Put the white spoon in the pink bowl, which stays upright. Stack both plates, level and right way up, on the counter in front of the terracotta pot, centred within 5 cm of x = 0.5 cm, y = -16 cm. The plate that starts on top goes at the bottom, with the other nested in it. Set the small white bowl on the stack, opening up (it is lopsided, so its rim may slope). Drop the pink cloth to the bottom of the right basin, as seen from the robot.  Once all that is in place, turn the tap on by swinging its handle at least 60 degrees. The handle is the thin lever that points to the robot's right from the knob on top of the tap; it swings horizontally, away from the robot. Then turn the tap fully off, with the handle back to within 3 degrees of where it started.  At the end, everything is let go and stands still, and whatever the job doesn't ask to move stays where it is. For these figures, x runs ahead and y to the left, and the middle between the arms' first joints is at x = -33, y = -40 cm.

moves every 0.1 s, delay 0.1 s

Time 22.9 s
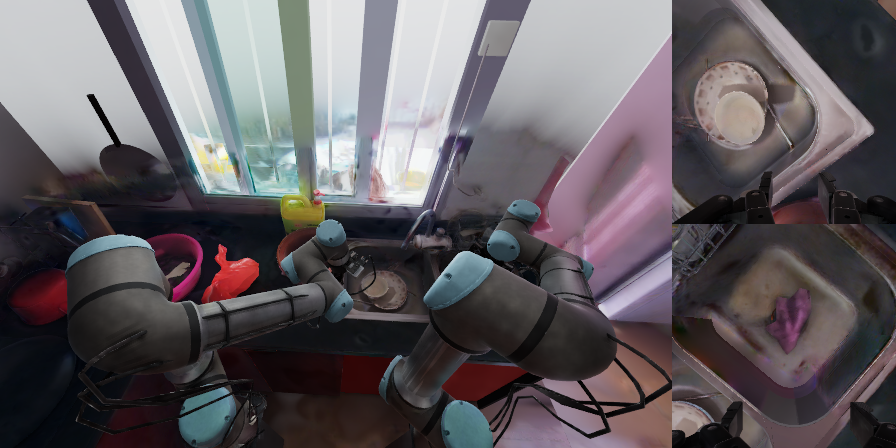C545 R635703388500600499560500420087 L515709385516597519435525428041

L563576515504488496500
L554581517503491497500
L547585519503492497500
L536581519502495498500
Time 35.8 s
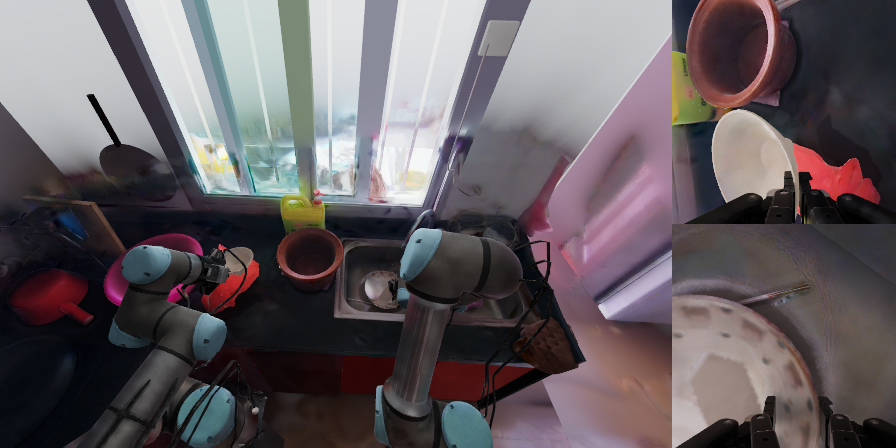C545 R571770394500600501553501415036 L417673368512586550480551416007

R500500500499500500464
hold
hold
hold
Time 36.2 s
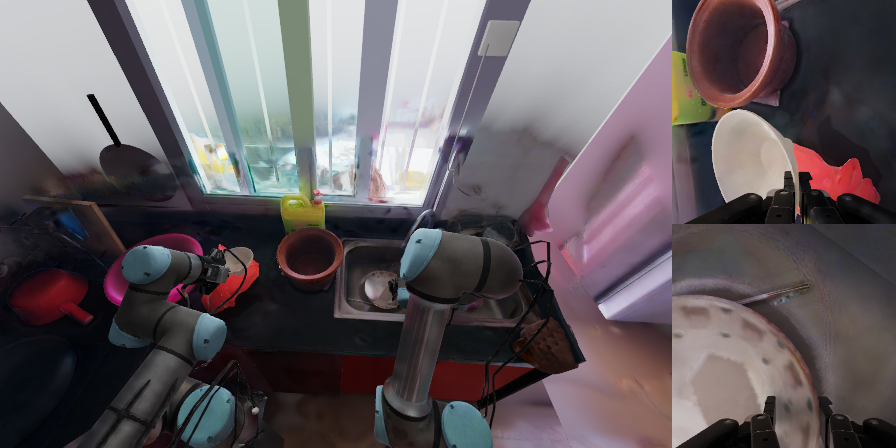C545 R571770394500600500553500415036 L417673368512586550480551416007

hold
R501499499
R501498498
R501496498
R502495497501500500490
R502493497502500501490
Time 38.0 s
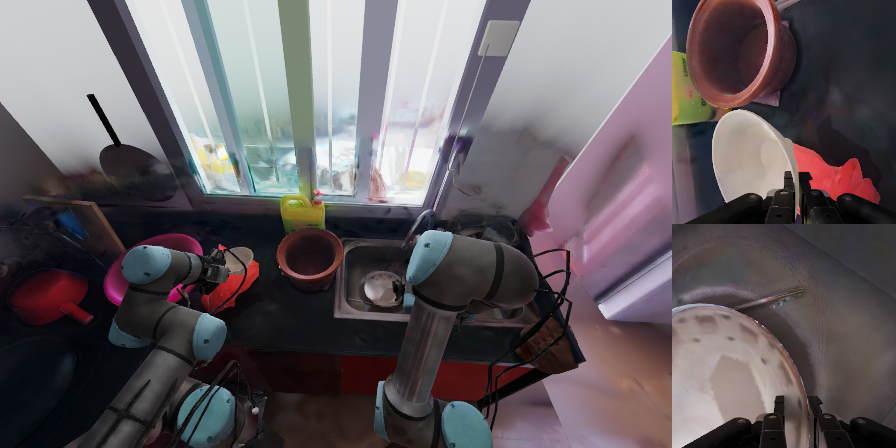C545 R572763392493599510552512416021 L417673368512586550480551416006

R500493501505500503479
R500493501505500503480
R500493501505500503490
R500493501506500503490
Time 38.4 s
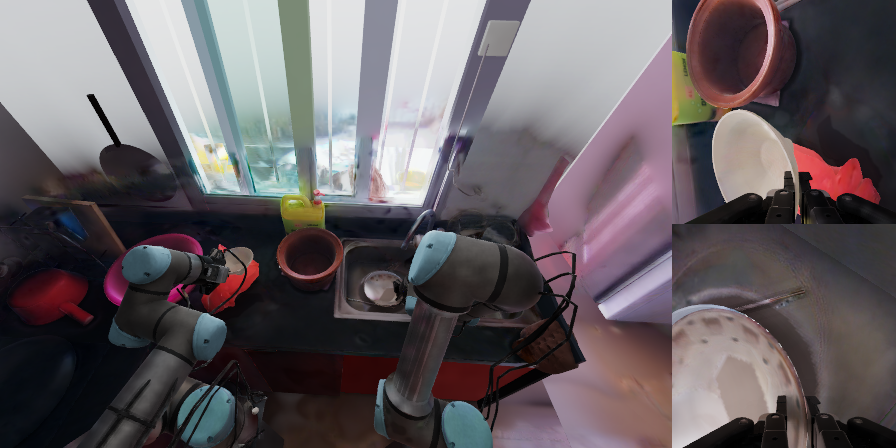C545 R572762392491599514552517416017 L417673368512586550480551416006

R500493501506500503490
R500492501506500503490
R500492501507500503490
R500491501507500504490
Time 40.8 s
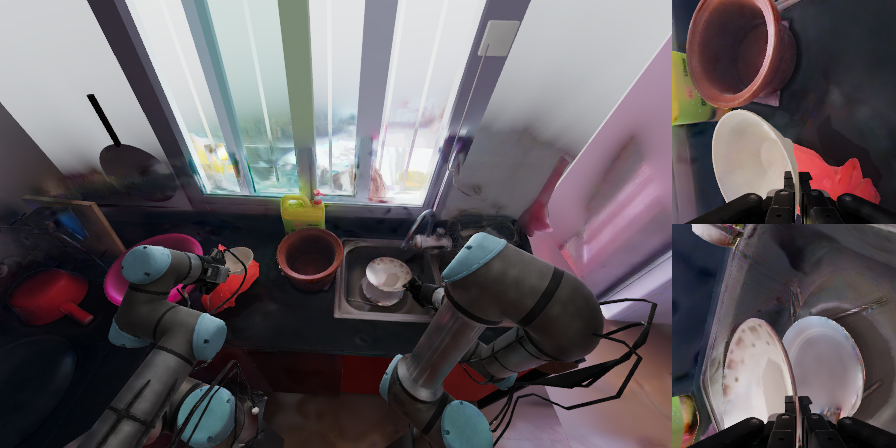C545 R572731392459565565534576445006 L417673368512586550480551416006

R500498501
hold
hold
hold
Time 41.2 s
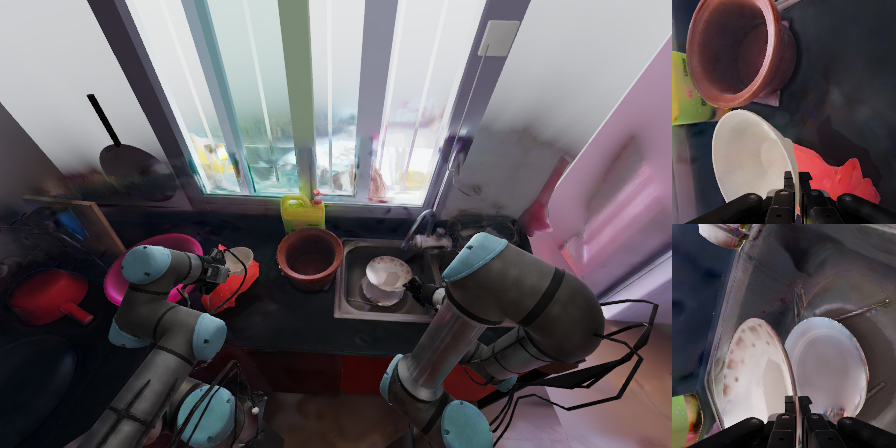C545 R572730392460564566534577446006 L417673368512586550480551416006

hold
hold
R492494497501496500494
R485486494502491498494
R472476486505483497494
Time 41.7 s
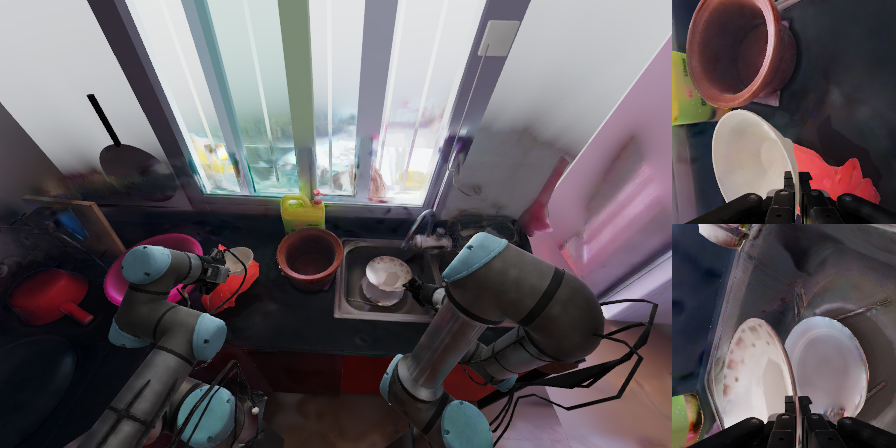C545 R571730392459564565535577447006 L417673368512586550480551416006

R461469478506477496494
R449469466507473497494
R441472455506470497494
R436479444505470498494
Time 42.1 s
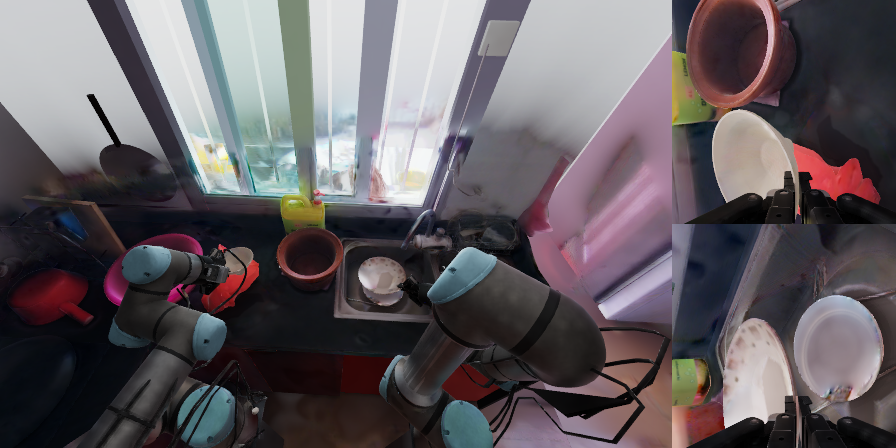C545 R562723386448562559546578458006 L417673368512586550480551416006

R433486436503471499494
R431491432502472500494
R429494431501473500494
R425495435501475500494
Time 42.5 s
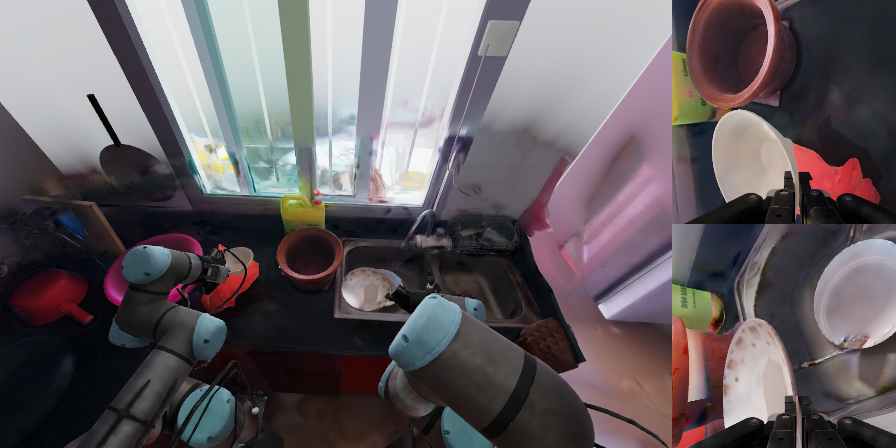C545 R546720370436561546556578472006 L417673368512586550480551416006

R422496440501477500494
R417497450501482500494
R413497459500485500494
R411497472500491500494
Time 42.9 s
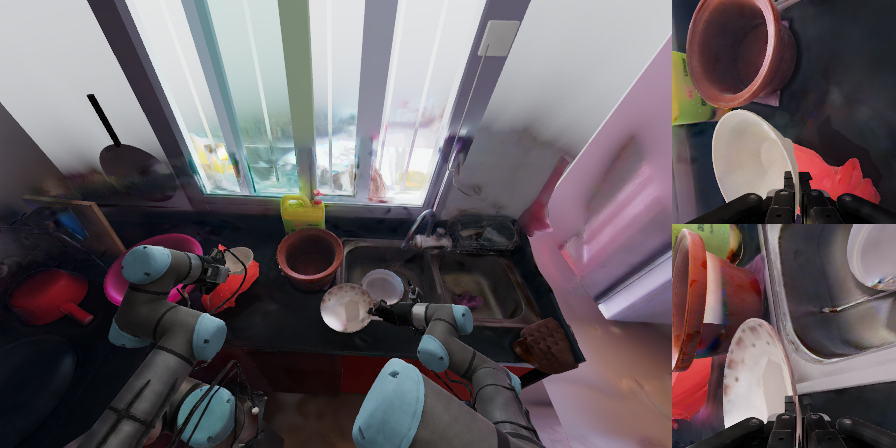C545 R530719358429561535559579482006 L417673368512586550480551416006

R429497482500494500494
R429497490
R446497494
R439497499500501501494
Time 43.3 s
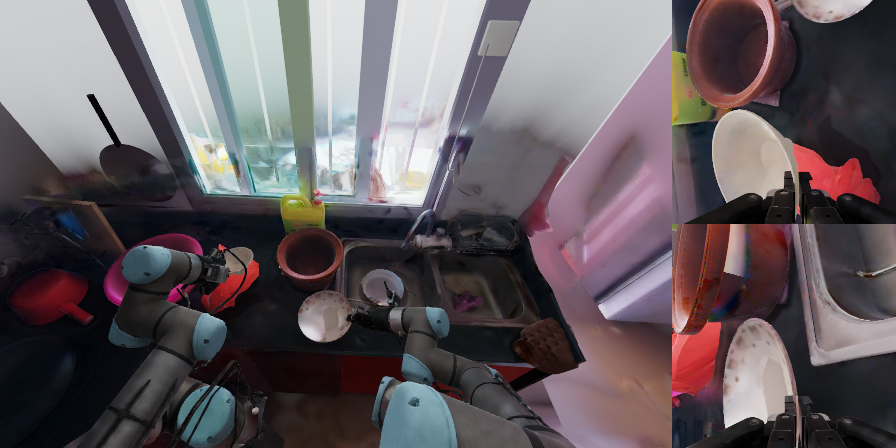C545 R510718352428562531561578486006 L417673368512586550480551416006

R430497502500503501494
R422501506500503501494
R416504509501503501494
R418513511501503500494
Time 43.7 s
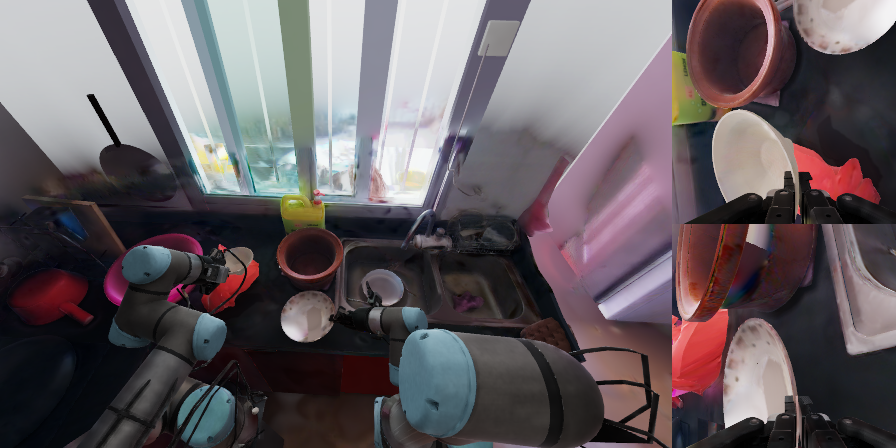C545 R493718353428562531561578485006 L417673368512586550480551416006

R423520512
R434528512
R443533512500501500494
R460534509
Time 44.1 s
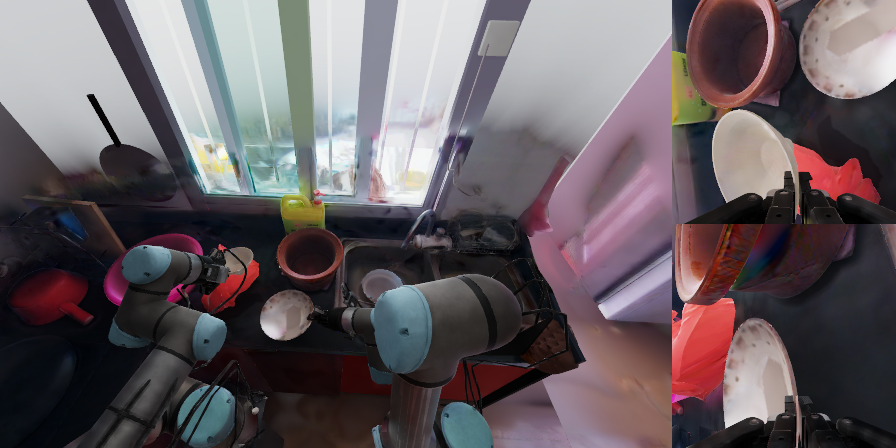C545 R476723355429562533561578484006 L417673368512586550480551416006

R474534506
R485525503
R493517502
R497509501
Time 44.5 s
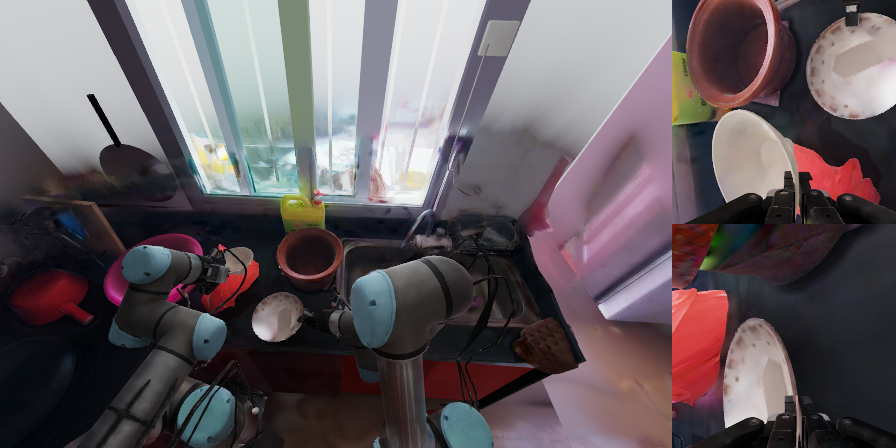C545 R469730356429562533561578484006 L417673368512586550480551416006

R499505501
R500502501
hold
hold
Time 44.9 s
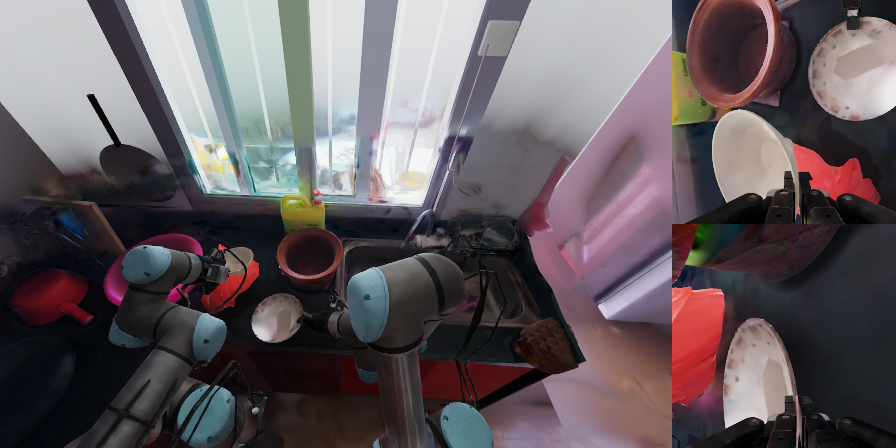C545 R469732356429562533561578484006 L417673368512586550480551416006

hold
hold
R499498500500500499536
R498497501500500499536
R500495499500500499536
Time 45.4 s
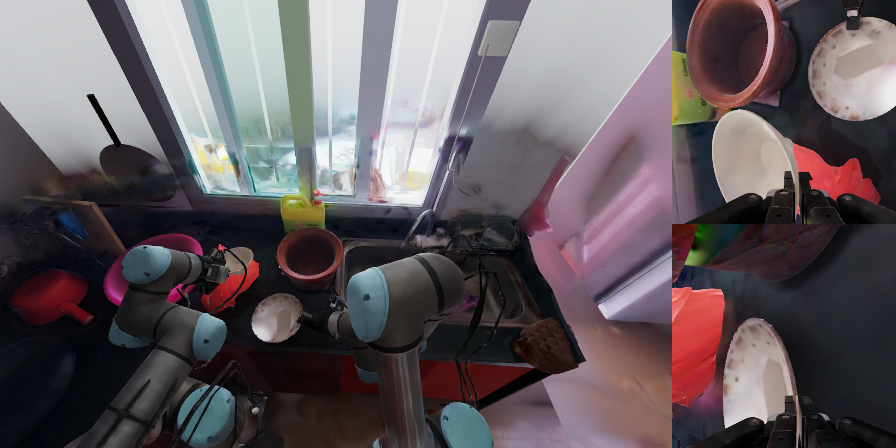C545 R469732357429562533561578484006 L417673368512586550480551416006

R502493498500500500536
R515491493500500500524
R527490487500500500509
R536472485
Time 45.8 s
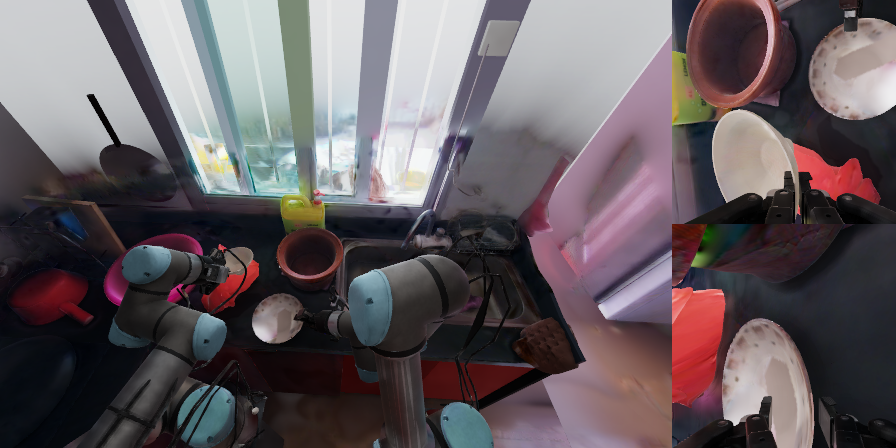C545 R470730356429563533561577484042 L417673368512586550480551416006

R541454485499500499500
R550448495495501494500
R559448506490503489500
R568461518486504484500
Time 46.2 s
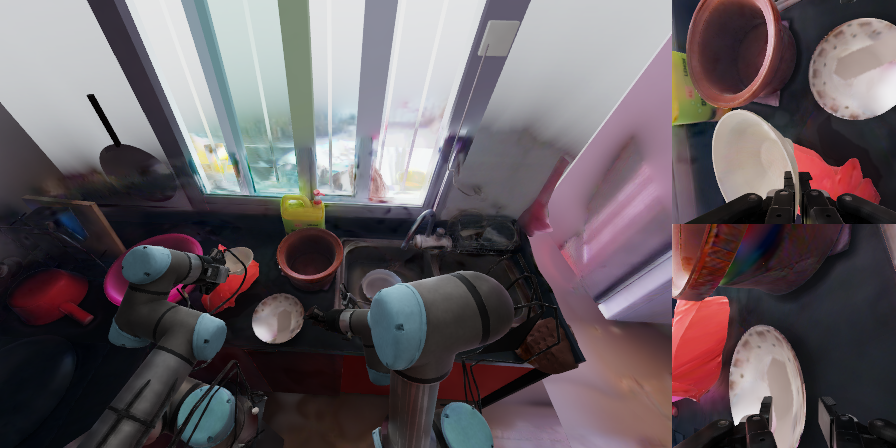C545 R482720355431565532563575482041 L417673368512586550480551416006

R575472526484505481500
R582482533484506482500
R587489536486506483500
R589494537489506486500
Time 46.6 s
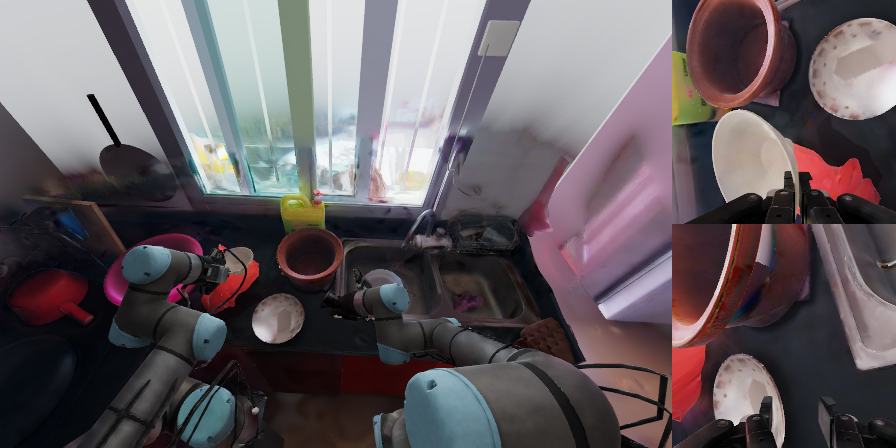C545 R499714362444579526573562470041 L417673368512586550480551416006

R589498537491505488500
R589501537493505490500
R589503538494505492500
R590505538495505492500
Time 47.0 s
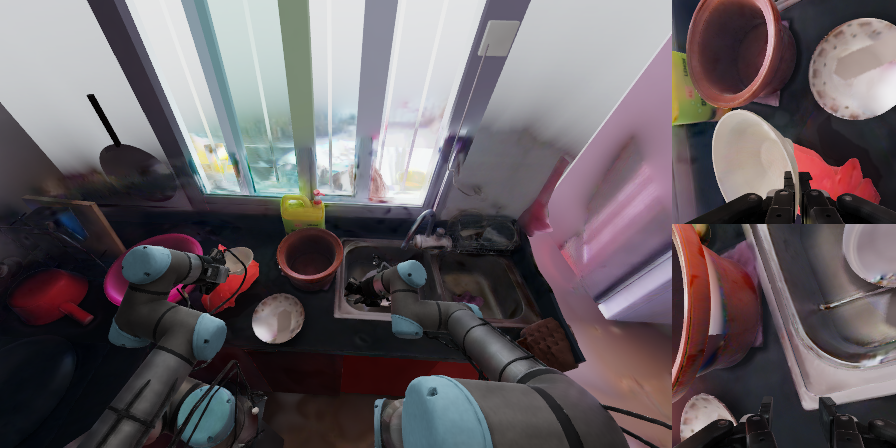C545 R520714372453585523577552462041 L417673368512586550480551416006

R590506538495506493500
R590507538496506493500
R590507538496506493500
R589508538496505493500
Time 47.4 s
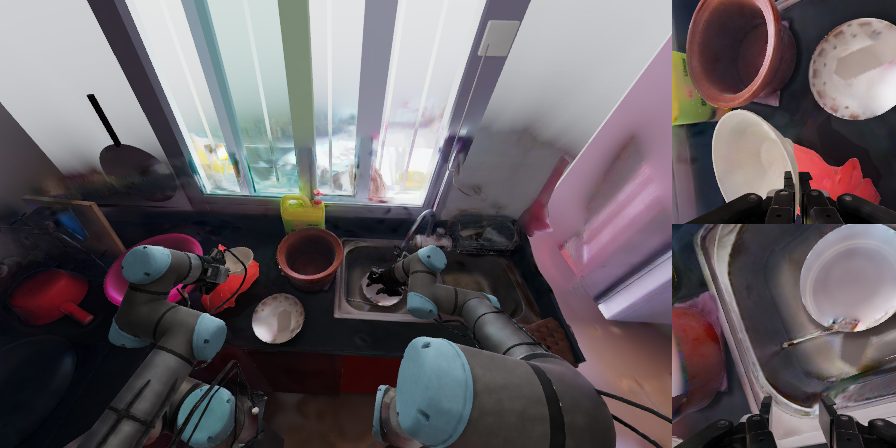C545 R542716383460589522578546457041 L417673368512586550480551416006

R589509539496505493500
R586518538496505493500
R583527537496505493500
R571545533496505494500
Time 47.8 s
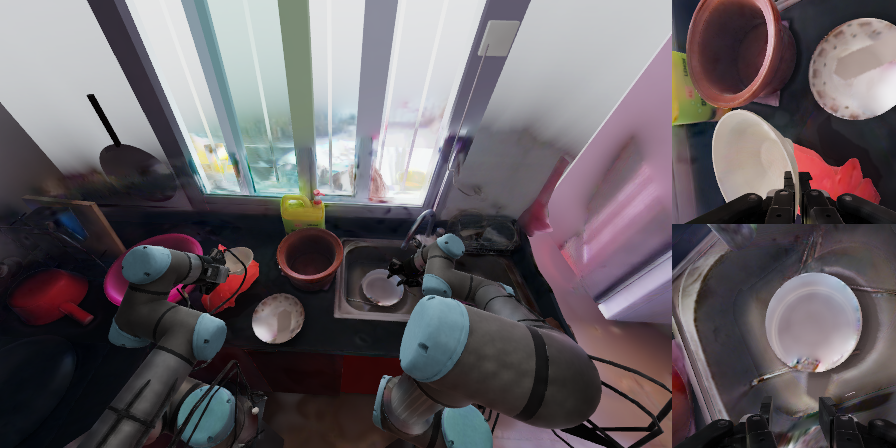C545 R560718391465591520578540453041 L417673368512586550480551416006

R559560529497504495500
R540575522498503496500
R525585516498502497500
R512583510
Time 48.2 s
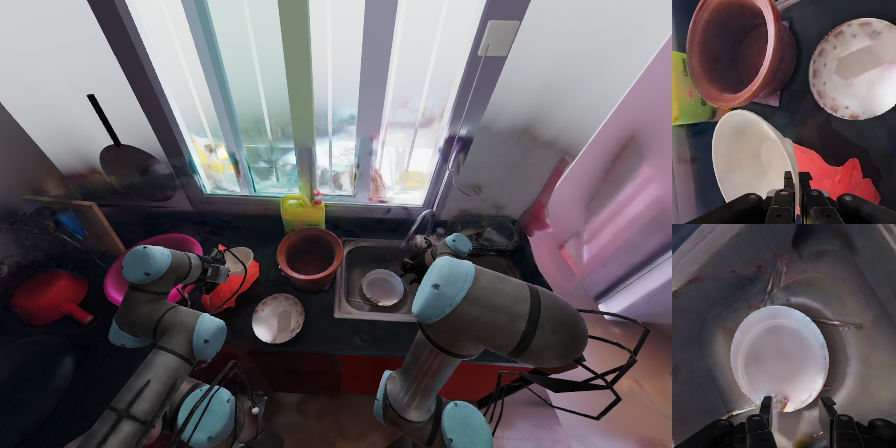C545 R576734400470594519578535449041 L417673368512586550480551416006

R504578505
R500557502
R498537500
R498521499
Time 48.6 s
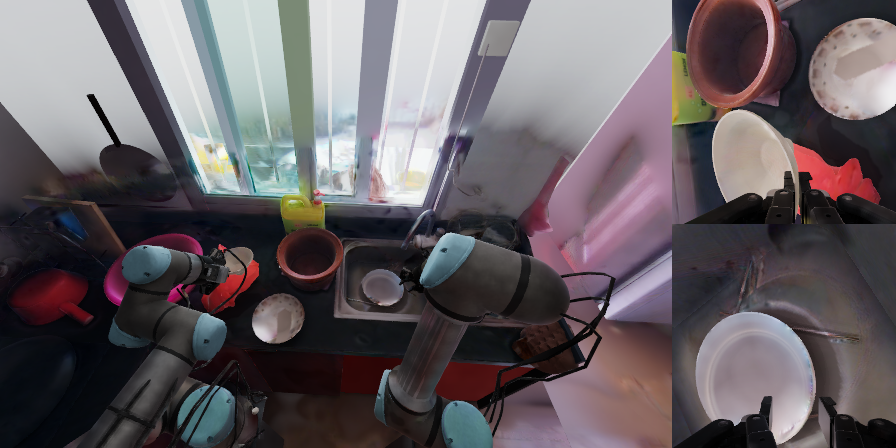C545 R577751402472594519578534448041 L417673368512586550480551416006

R498510499
R499505499
R499502499
hold
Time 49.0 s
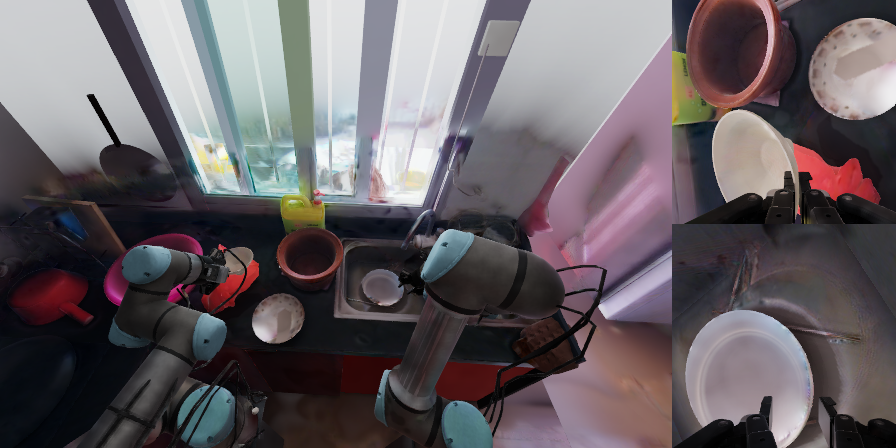C545 R577753401472594519578534448041 L417673368512586550480551416006

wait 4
R500513500
R500527501
R499541502
R497551503
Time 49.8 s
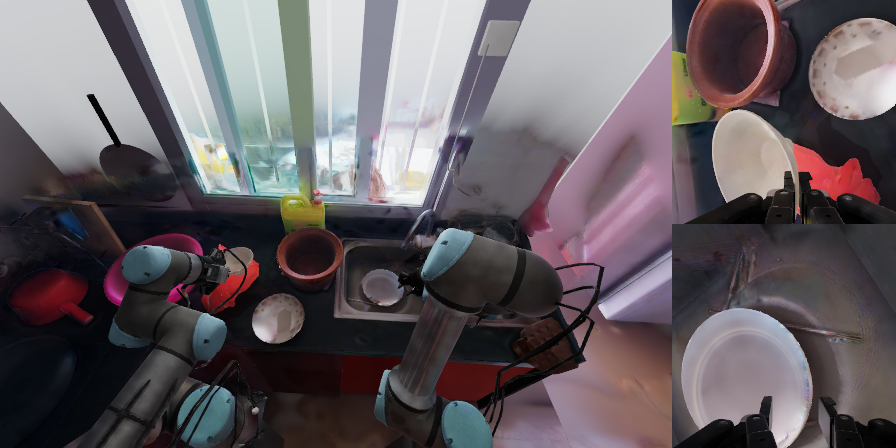C545 R576756401472594518578534448041 L417673368512586550480551416006

R495548504
R494543504
R495530504
R497519503
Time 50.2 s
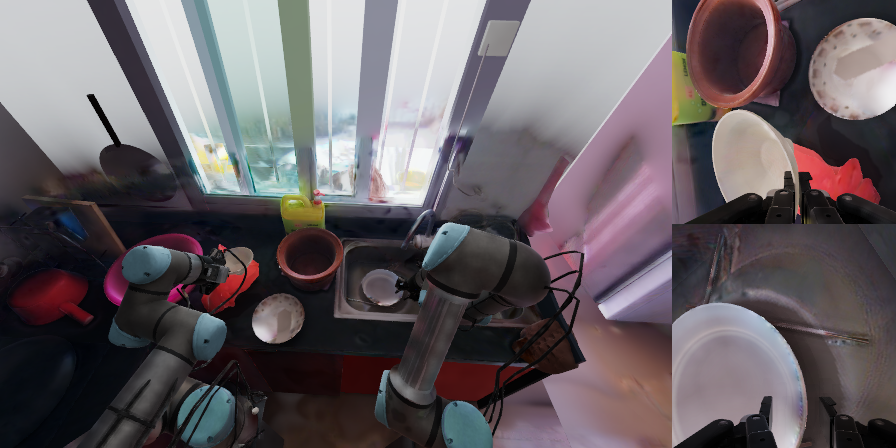C545 R575767402471594518578534448041 L417673368512586550480551416006

R498510502
R499505502
R500502501
hold
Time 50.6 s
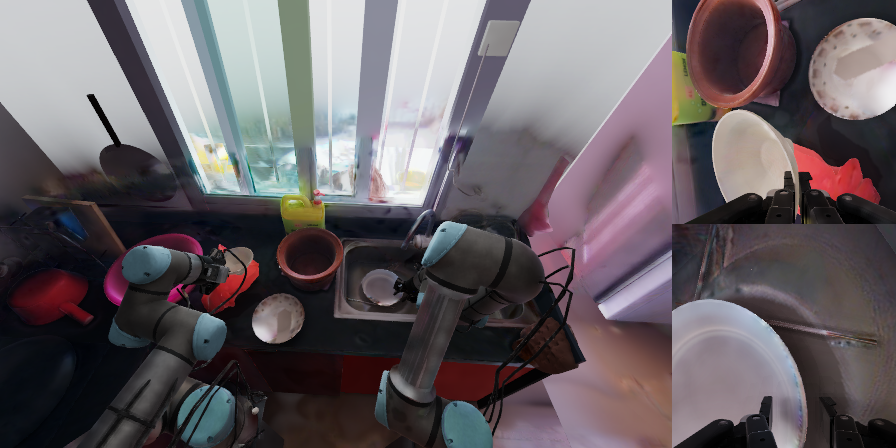C545 R575771402471594518578534448041 L417673368512586550480551416006

hold
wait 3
R501498500
hold
hold
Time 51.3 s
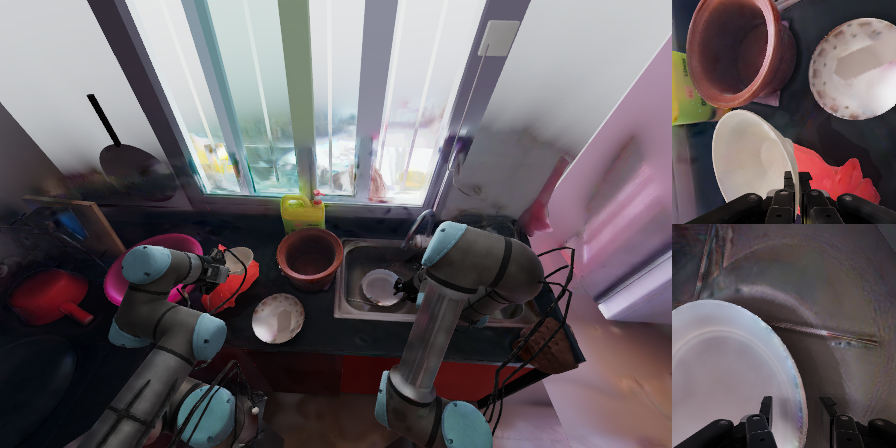C545 R575771402471594518578534448041 L417673368512586550480551416006

hold
hold
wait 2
R499501500501499500460
R499501500501499500460
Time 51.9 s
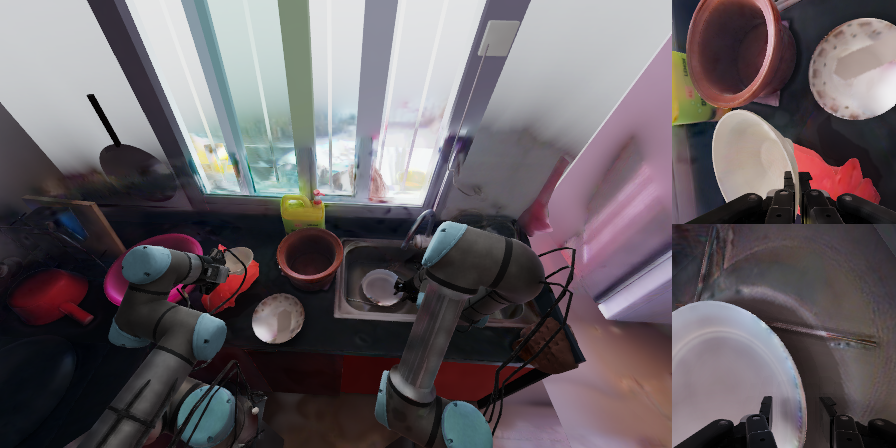C545 R575771402472594518578534448041 L417673368512586550480551416006

R499501500501499501460
hold
R500501500500500501472
R500501500499500500483
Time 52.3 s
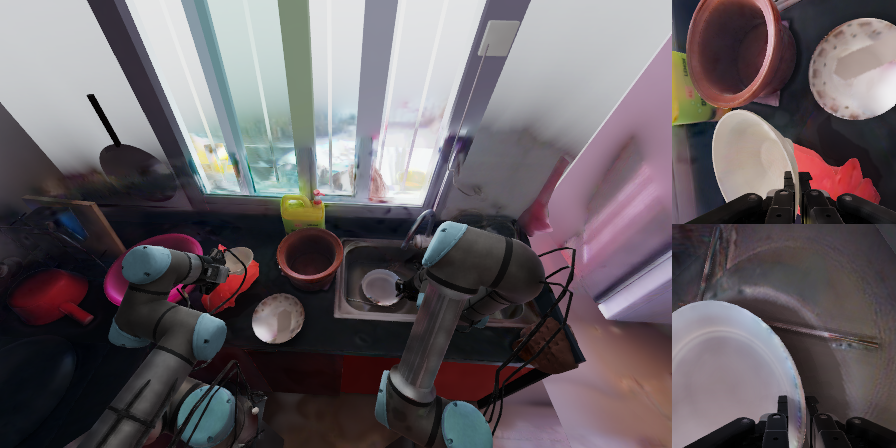C545 R575770403471594519579535449016 L417673368512586550480551416006

R500501500499500500483
R500501499499500500483
hold
hold
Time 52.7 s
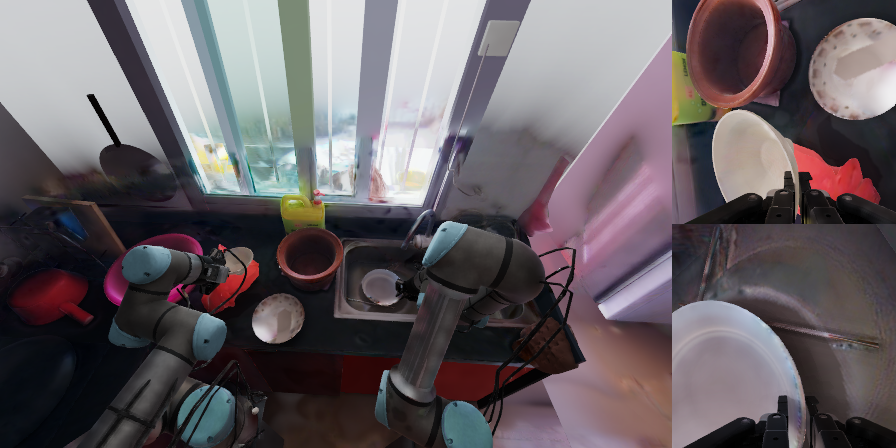C545 R575770403471594519579535449016 L417673368512586550480551416006

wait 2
R500497499
R500494500
R499490500501500501490
R499486501502500502490
R499483502503500503490
R498482503503500504490
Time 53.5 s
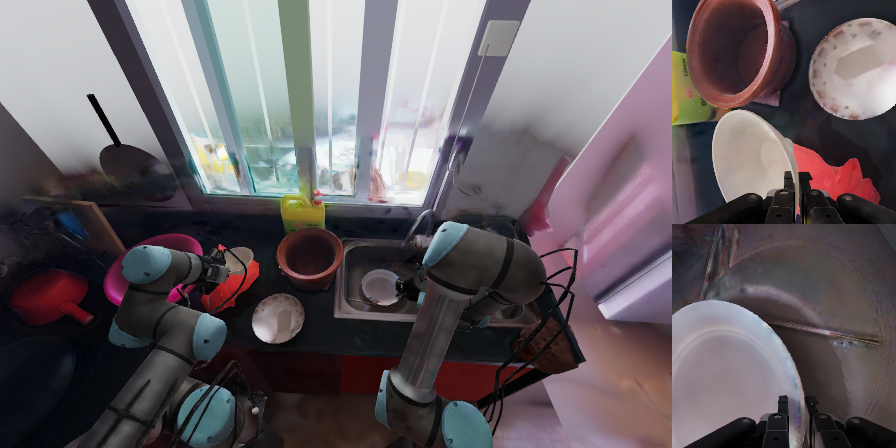C545 R574769403469593519578536449015 L417673368512586550480551416006

R498482503504500505485
R497483503504500505486
R497483504504500506486
R496483504504501506488
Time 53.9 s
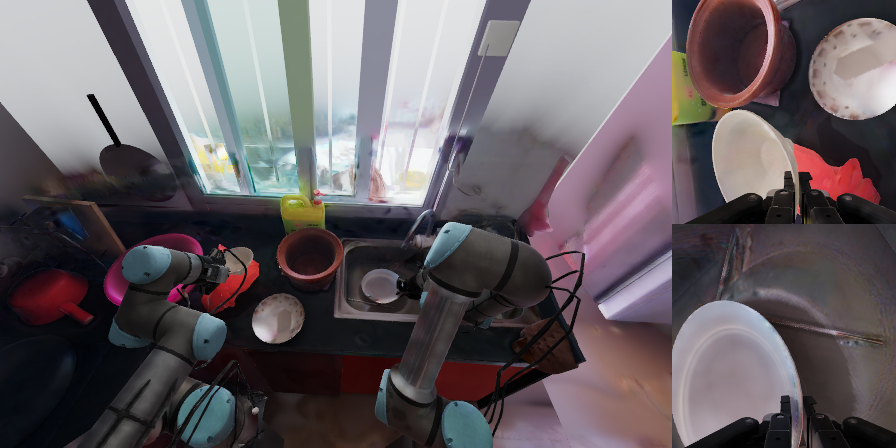C545 R574765403466591522577540450012 L417673368512586550480551416006

R496483504505501506488
R496483504505501506489
R496482504506500507490
R496481504506500508491
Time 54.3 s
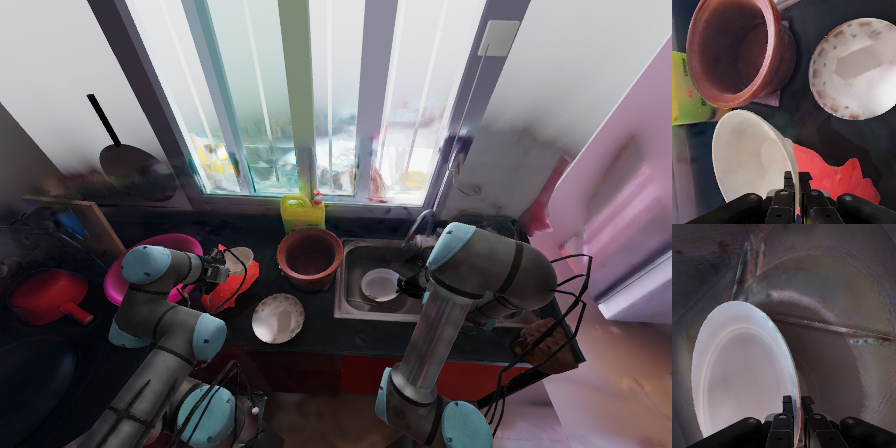C545 R572761404460588525574547452008 L417673368512586550480551416006

R496479504506500509492
R496477504507500509492
R497469504509500512493
R497461503510500514493
